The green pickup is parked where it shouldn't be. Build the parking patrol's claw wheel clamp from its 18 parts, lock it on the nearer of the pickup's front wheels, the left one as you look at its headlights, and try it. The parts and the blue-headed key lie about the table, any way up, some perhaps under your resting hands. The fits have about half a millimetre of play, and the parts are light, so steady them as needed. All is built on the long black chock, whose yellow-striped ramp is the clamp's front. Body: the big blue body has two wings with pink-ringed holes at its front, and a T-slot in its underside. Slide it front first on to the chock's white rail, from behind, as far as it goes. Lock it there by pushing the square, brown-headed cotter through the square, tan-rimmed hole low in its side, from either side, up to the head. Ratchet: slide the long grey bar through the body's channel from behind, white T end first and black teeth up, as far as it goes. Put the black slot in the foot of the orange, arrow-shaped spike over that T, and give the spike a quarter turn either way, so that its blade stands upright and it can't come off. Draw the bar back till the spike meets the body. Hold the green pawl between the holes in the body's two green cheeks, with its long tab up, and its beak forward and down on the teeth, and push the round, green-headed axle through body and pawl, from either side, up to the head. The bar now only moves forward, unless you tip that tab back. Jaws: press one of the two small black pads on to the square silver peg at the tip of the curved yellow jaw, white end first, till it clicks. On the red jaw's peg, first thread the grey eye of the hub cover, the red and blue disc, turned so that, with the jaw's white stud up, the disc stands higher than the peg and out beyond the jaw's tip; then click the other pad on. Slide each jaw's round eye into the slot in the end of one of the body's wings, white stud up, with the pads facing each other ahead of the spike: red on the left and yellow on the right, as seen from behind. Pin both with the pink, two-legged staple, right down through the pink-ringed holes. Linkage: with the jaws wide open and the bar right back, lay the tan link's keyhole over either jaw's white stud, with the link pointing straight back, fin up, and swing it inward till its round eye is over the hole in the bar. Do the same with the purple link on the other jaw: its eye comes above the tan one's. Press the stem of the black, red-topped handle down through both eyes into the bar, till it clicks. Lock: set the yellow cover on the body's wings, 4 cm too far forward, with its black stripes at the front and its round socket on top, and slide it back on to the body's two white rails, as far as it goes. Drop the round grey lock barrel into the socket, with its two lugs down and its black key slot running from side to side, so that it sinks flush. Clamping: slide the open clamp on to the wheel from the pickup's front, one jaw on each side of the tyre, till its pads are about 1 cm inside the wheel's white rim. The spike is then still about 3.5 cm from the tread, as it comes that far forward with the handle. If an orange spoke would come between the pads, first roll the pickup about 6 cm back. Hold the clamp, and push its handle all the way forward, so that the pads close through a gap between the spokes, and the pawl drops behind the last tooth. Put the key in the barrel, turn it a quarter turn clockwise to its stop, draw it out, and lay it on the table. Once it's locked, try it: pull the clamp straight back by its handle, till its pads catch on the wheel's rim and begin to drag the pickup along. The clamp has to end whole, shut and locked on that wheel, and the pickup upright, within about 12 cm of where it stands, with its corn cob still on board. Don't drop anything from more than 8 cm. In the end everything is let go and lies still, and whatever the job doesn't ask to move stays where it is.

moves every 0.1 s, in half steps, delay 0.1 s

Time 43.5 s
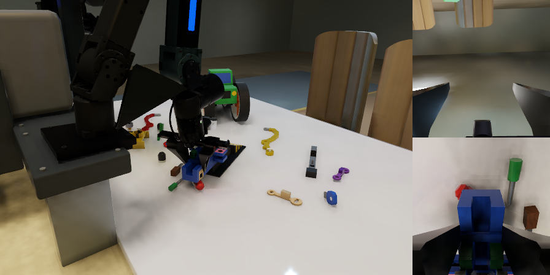C522 R495589418510597521409500542040 L429508514578503563437496578086

R502500504
hold
hold
hold
R505500507
R507500513
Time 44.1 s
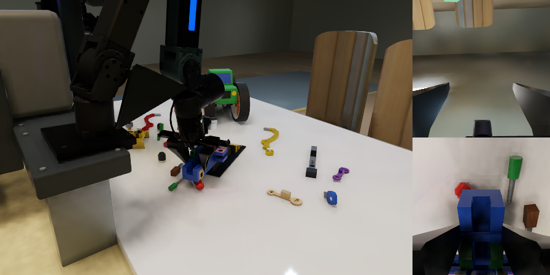C522 R495589419510597521409500542040 L429508514578503563437496578086

R505500509
R504500508
R502500510
R504500511
R505500509
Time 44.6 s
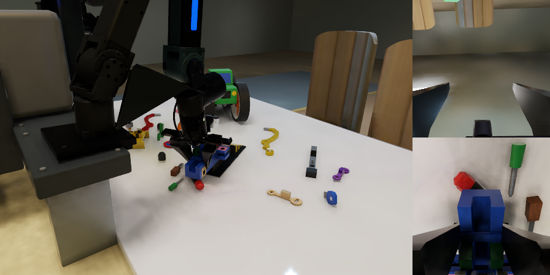C522 R496589422510597521409500542040 L429508514578503563437496578086

R506500512
R506500512
R505500509
hold
hold
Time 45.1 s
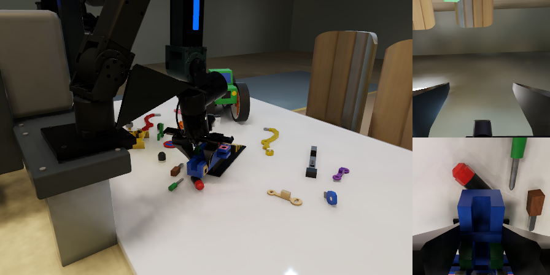C522 R497589424510597521409500542040 L429508514578503563437496578086

hold
R500500500497500500514
R500500500497500500513
R498500499497500500509
R497500495
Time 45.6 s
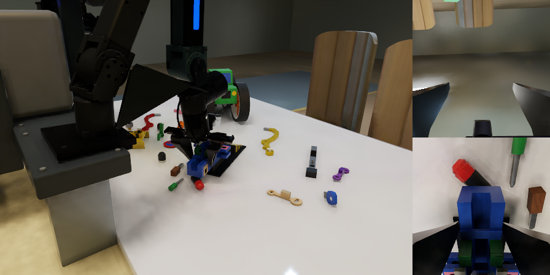C522 R497588425510597521409500542051 L429508514578503563437496578086

R497500495
R498500496
R507500511
R511500522
R511500524
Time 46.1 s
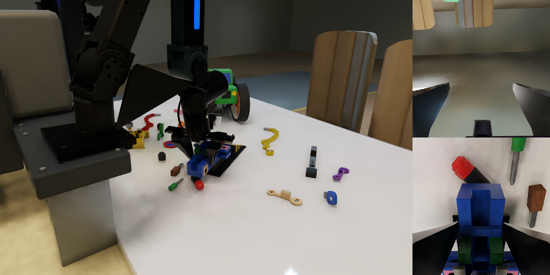C522 R498588426510597521409501542051 L429508514578503563437496578086

R502502510
R502504507
R502504507
R504502508
R502502507
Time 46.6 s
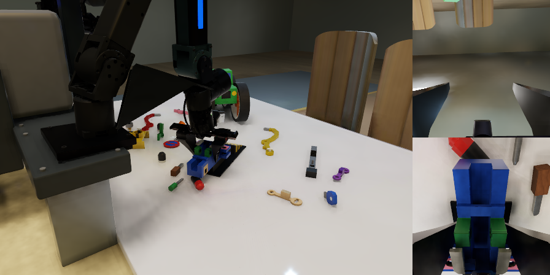C522 R500588431510597521409501541051 L429508514578503563437496578086

R502502507
R502502507
hold
R498504496
R498504493
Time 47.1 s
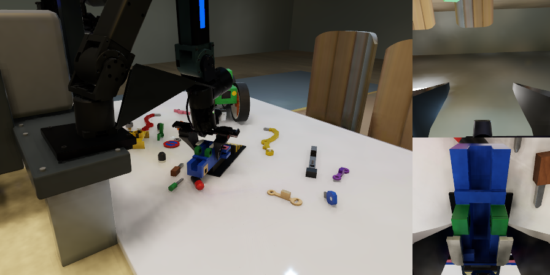C522 R501588434510597521409501542051 L429508514578503563437496578086

R498504496
R498502496
R498502496
R499502494
R499502494
R499502494
R499502494
R499502494
R499502494
R498502496
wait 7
R502500507
R506500515
R513498526
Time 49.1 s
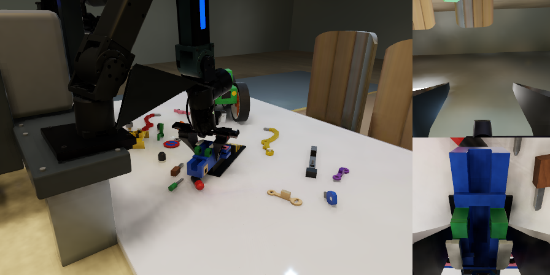C522 R501589434510598519409501541051 L429508514578503563437496578086

R516498531
R518496538
R517496537
R517498537
R517498537
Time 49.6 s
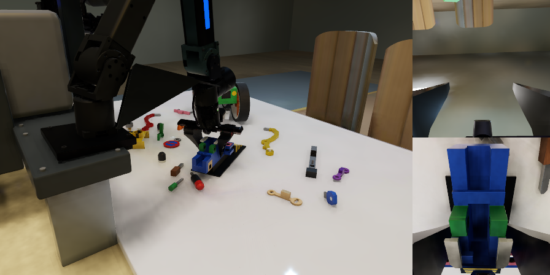C522 R504589440509598519409501541051 L429508514578503563437496578086

R518496538
R518496538
R513496526
R511498522
R512498523
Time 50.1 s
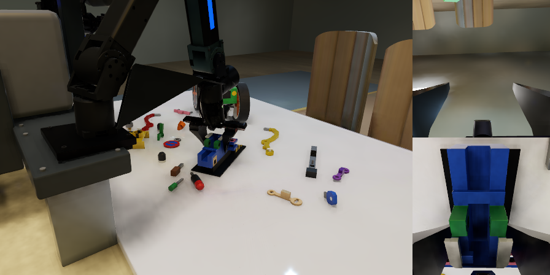C522 R507589446509598519409501541051 L429508514578503563437496578086

R513496526
R509496520
R507498516
R508498519
R511496522
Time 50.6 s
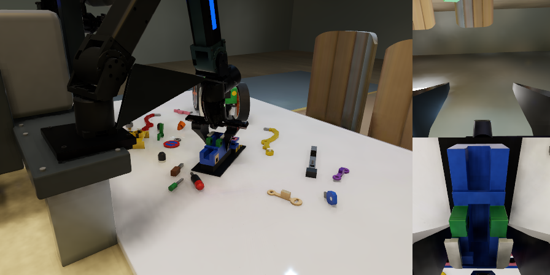C522 R508589449509598518409501541052 L429508514578503563437496578086

R512496523
R511498519
R507498513
R504498511
R504498508
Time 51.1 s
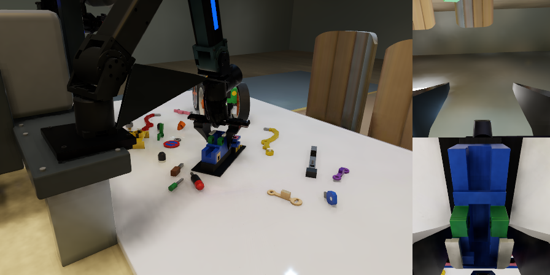C522 R510589451509598518409501541052 L429508514578503563437496578086

R504498508
R504496508
R504496508
R504498508
R504496508
R504496508
R504498508
R504498508
R504496508
R504498508
R505498509504500498500
R506498512
R506498512
R506496512
R507496511
R507496511
R505496509
R507496511
R505496509
R505496509
R507496511
R505496509
R505496509
R505496509
R507496511
R502472504
R498450499
R489430488500498500500
R479428478
R462444464502496501491
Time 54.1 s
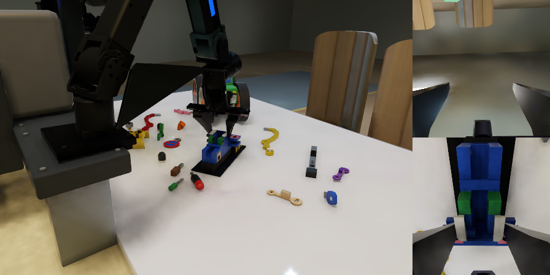C522 R509579451511597520409502541052 L429508514578503563437496578086

R447460457506494499491
R441466458508490499494
R470476483510494498500
R471480482510494498491
R458480469513492497491
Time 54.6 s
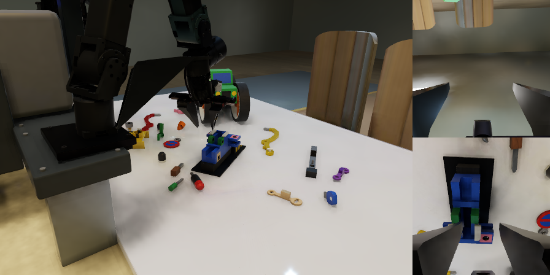C522 R499571442511597524407501538041 L429508514578503563437496578086

R446478459513490497495
R469484480510492498500
R471492479510492498500
R458496466513492497500
R447498454513490497500
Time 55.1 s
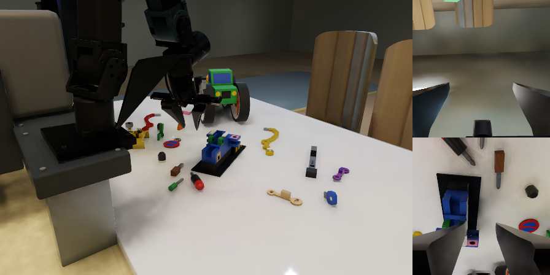C522 R489568432511595531405500533034 L429508514578503563437496578086

R469496478511494496500
R479518488511494496500
R479540485511494496500
R475546483510494498500
R490544502511496496500
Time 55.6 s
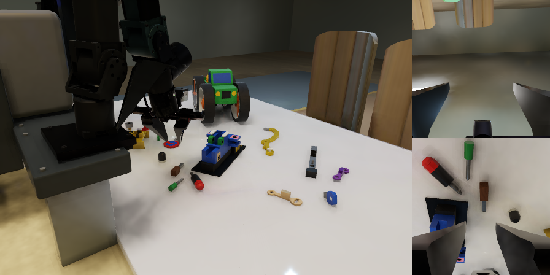C522 R480574423510593535404500528034 L429508514578503563437496578086

R501540514511498496500
R506534518510498498500
R506526515507498498500
R504518514507498498500
R504514511505498497500
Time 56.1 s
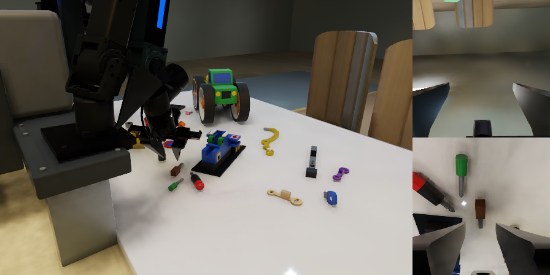C522 R479584423510592538404500527034 L429508514578503563437496578086

R504512511
R504510511
R504510511
R502512510
R502512507
